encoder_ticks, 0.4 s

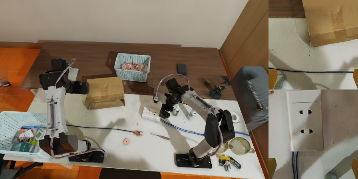R joints 25 92 69 -54 -15 -48, 284 -132 116, 9 33 -94, 97 -26 0, 94. L joints 13 77 97 -84 7 12, 274 356 305, 45 -1 -89, -1 -100 1, 94. Camera -189 33 993, 57 2 -82, 5 -100 1
2329,3099,2835,1435,1882,1498,94,2193,2927,3154,1092,2124,2185,94

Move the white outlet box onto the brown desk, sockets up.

2336,3119,2831,1451,1857,1471,94,2193,2927,3154,1092,2124,2185,94
